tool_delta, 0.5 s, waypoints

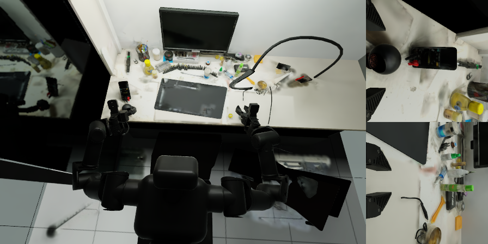R 408 1101 546, -2 60 80, 100 2 1, 38. L -353 1068 516, -11 73 68, 99 -1 17, 93. Camera 1170, 1 93 37, 100 -2 0

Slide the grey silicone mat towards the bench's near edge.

R527480560520513485462 L500500500500500500499
